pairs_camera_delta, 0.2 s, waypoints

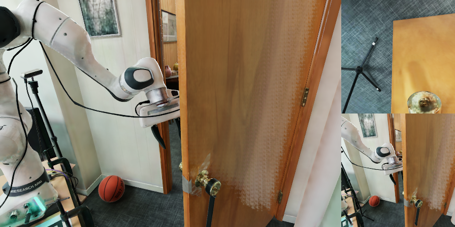R 10 108 710, 31 95 -5, 86 -26 45, 80. Camera 431, -5 -92 -39

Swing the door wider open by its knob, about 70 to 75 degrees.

position x=+25 y=+2 z=-14 rotation rx=-2.3 ry=-5.7 rz=-2.5
